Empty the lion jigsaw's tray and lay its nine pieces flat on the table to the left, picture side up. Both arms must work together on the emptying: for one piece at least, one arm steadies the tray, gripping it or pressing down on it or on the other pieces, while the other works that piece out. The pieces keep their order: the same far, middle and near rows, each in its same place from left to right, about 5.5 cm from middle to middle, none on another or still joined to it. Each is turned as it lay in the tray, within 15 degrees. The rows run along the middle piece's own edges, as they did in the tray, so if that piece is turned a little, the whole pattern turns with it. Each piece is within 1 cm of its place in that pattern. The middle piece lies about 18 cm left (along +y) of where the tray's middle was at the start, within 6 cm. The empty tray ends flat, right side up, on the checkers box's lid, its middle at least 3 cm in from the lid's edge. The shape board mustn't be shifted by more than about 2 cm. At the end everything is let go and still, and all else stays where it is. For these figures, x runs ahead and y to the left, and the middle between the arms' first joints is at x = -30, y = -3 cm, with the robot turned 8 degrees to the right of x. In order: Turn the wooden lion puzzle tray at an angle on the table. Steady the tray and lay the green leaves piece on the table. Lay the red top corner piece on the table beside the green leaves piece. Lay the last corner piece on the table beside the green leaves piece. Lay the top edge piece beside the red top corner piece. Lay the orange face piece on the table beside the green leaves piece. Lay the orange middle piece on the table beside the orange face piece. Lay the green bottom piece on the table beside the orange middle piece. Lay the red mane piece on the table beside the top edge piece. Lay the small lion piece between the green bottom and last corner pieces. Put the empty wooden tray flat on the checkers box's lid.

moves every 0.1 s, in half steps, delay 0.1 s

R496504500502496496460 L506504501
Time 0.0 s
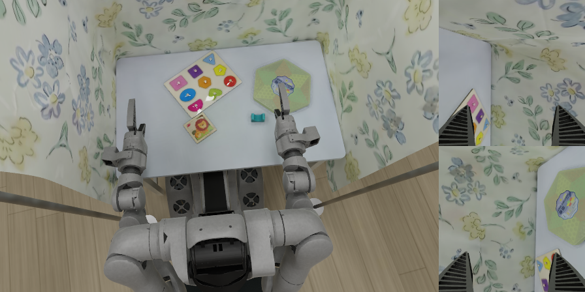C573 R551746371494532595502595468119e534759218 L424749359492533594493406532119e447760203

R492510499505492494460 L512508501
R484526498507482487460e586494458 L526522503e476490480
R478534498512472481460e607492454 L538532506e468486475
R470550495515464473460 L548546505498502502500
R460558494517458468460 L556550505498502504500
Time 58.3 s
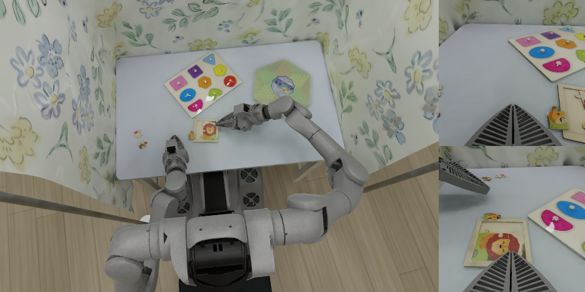C573 R494813372422562504505500600000e596749291 L444810355483561577598500522000e421764216

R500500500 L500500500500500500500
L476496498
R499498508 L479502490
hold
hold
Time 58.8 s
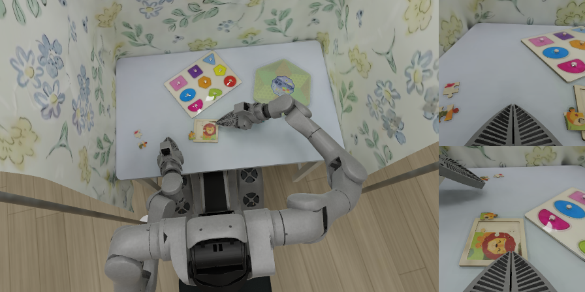C573 R494814373422562504506500600000e595749292 L441810354481561577597500524000e421763214

hold
R497498508 L508498501500502498540
R496496516 L516496506500502498540
R496498520498498500500 L531498511501506494528
R496498520 L543498516501508492508
R496498516 L550500519501510492500
R497502506 L560502522501510490500
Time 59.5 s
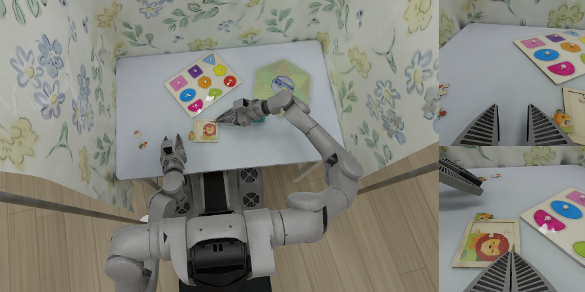C573 R493814376422562503505501600000e593749295 L447810356486561578598496521043e422764215

R500504500 L560504522501512490500
R500504500 L560504522501512490500
R500506500 L554504519501510492500
R500508500 L550504519501510492500
R500508500 L539506514501508494500
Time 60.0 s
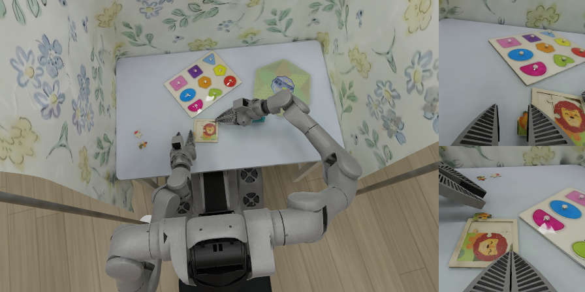C573 R493814376422562503505501600000e592750295 L460810361497561579599488512043e423766220

R500508500 L527506511500504496500
R500506500 L515504508
R500508498 L508500505
R502508498 L506500503
R502508498 L506500503
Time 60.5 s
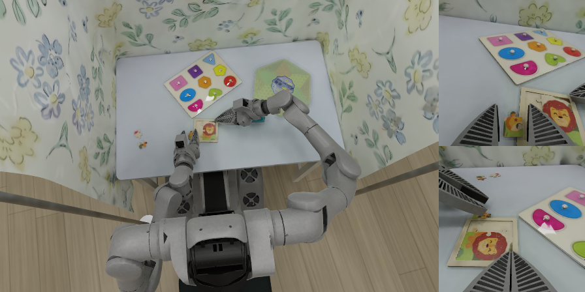C573 R493815377421562503504501600000e591750295 L464811363500561579598486510043e424767222

R502506498 L504500502
R502506498 L504498502
R502506498
R502508496
R502508496
R502506498
R502506498 L502508498500502500495
R502506498 L502514496498502500495
R502508496 L498516496498500500495
R502508496 L496514498500500500495
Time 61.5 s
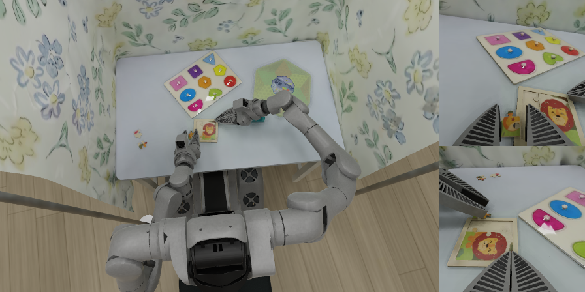C573 R493815377421562503504501600000e591750295 L465813363502561579599485509037e423767222

R502506498 L496512500500500500495
R502506498 L494514497
R502506498 L494512497
R502506496 L494510497
R502508496 L494506497500498502495
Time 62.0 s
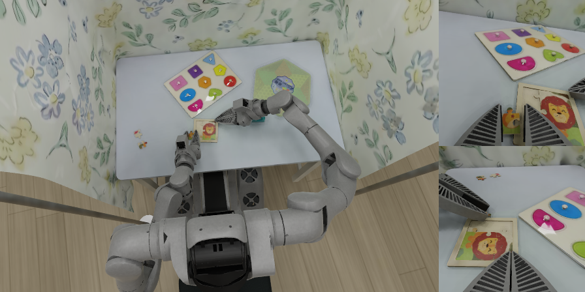C573 R493815377421562503504501600000e591750295 L466815363503561579598484509033e423767222

R502508498 L494504497500500502495
R502506498 L492504497500500502495
R502506498 L492502497500498502495
R502506498 L490502499500498502495
R502506498 L492502499500498502495
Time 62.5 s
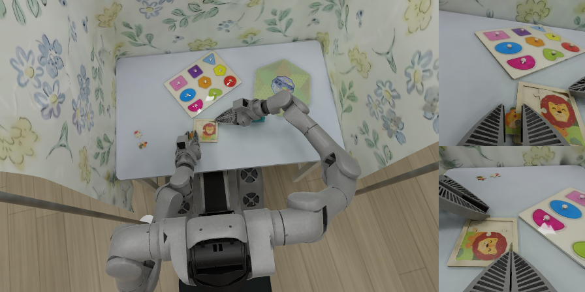C573 R492815377421562503504501600000e591750295 L466815363502561579598485509024e423767222

R502506498 L496502500500500502495
R502506498 L496502500500500500495
R502506498 L498496500500500500507
R502506498 L498492500
R502506498 L500480500
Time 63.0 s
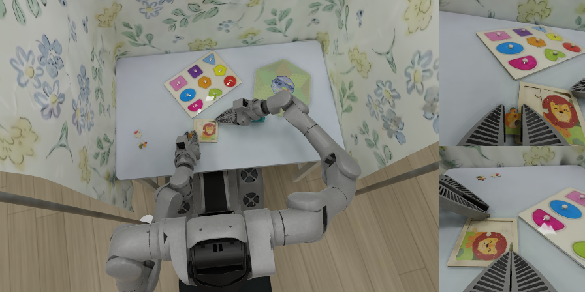C573 R492815377421562503504501600000e591750295 L465815363502561579599486509024e423767222

R502506498 L502468500
R502506498 L504476500
R502506498 L504488502
R502506498 L504496502
R502506498 L504496502
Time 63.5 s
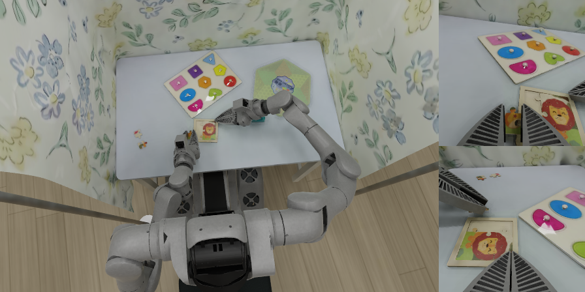C573 R492815377421562503504501600000e591750295 L464812362501561579599486509024e423767222

R502506498 L504496502
R502506498 L502496502
R502506498
R502506498
R502506498
R502506498 L486498495500496502500
R502506498 L473496487500492502500
